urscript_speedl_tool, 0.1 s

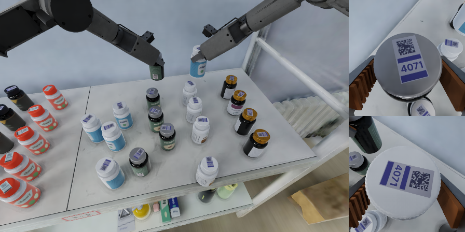R 79 258 477, -56 71 44, 62 0 78, 50. L -61 279 487, 50 70 51, 71 0 -70, 49. Base. Head 0 49. Camera 453, 0 75 66, 100 0 0

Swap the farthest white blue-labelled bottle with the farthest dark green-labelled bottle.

speedl(in_tool([0.000, 0.000, 0.000, 0.00, 0.00, 0.00]), a=5) # right
rq_move(118) # right
speedl(in_tool([-0.005, 0.025, 0.051, 0.00, 0.00, 0.00]), a=5) # left
rq_move(115) # left
set_base([0.000, 0.000, 0.00])
set_head([0.00, 0.00])
